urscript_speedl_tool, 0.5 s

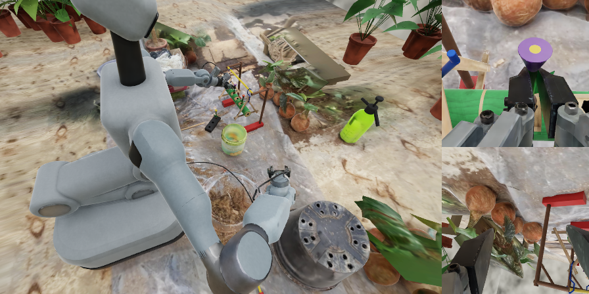R 288 837 498, 25 60 76, -96 24 12, 59. L 104 898 1218, 75 54 37, 45 0 -89, 7. Camera 1149, 0 80 60, 100 0 0

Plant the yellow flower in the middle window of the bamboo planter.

speedl(in_tool([0.000, 0.000, 0.000, 0.00, 0.00, 0.00]), a=5) # right
rq_move(104) # right
speedl(in_tool([-0.007, -0.001, 0.004, 0.01, 0.02, 0.01]), a=5) # left
rq_move(186) # left
